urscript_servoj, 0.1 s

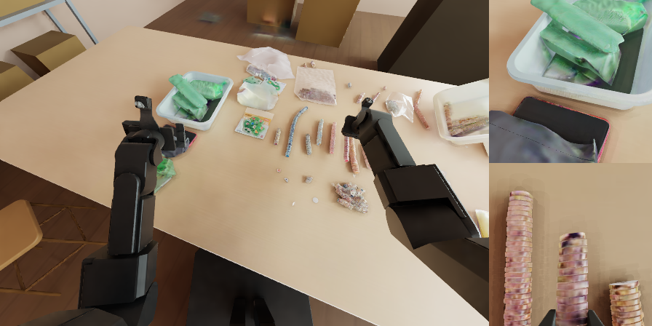R joints -28 25 11 -64 -28 -18 61, 660 -403 48, 46 -15 -87, -33 -94 -2, 16. L joints 1 -10 2 114 3 1 -51, 561 265 196, 91 8 -41, 4 -99 -12, 99. Torso joints 60. Base. Camera 218 25 562, 50 0 -86, -1 -100 0
servoj([-0.4900, 0.4305, 0.1871, -1.1217, -0.4815, -0.3111, 1.0636]) # right
rq_move(214) # right
servoj([0.0252, -0.1720, 0.0374, 1.9978, 0.0463, 0.0157, -0.8858]) # left
rq_move(3) # left
set_torso([0.060])
set_base([0.000, 0.000, 0.0000])

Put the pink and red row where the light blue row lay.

servoj([-0.4948, 0.4261, 0.1871, -1.1069, -0.4815, -0.3109, 1.0559]) # right
rq_move(253) # right
set_base([0.000, 0.000, 0.0005])
